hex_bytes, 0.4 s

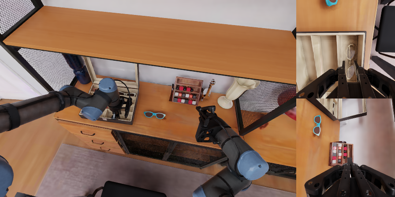R 238 590 317, -22 44 87, 6 -88 46, 0. L -182 811 389, 0 100 0, -14 0 -99, 25. Camera 855, 0 85 53, 100 0 0

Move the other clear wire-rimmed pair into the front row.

800800800800800800FF37FF7FF76980C801800B7B
